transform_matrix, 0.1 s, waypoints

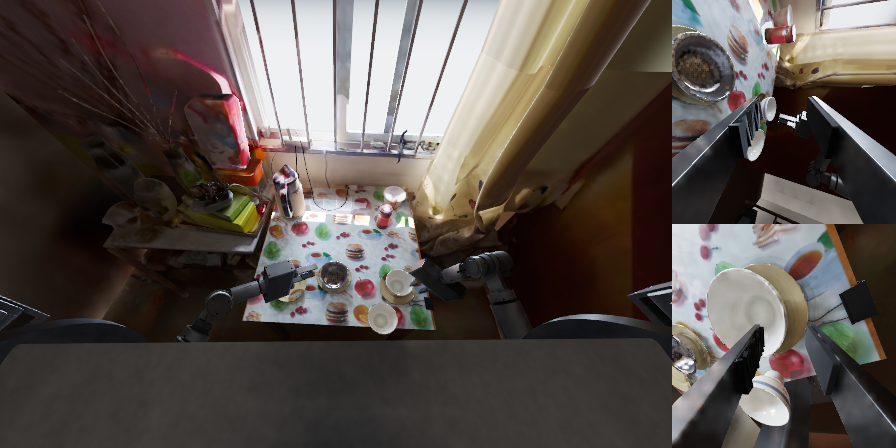R 387 -321 109, 17 23 -96, -56 -78 -28, 36. L 403 81 233, 44 -84 -30, 14 -27 95, 40. Base. Camera 62 2 976, 59 -1 -81, -1 -100 0
right matrix: 0.812 -0.559 0.166 0.387 -0.583 -0.780 0.228 -0.321 0.002 -0.282 -0.959 0.109; gripper: 0.036
left matrix: 0.886 0.141 0.441 0.403 0.463 -0.270 -0.844 0.081 0.000 0.952 -0.305 0.233; gripper: 0.040
base: 0.000 0.000 0.000

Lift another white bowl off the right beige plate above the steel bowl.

right matrix: 1.000 -0.013 0.005 0.303 -0.014 -0.961 0.278 -0.249 0.001 -0.278 -0.961 0.109
left matrix: 0.888 0.139 0.439 0.404 0.460 -0.269 -0.846 0.081 0.001 0.953 -0.302 0.233
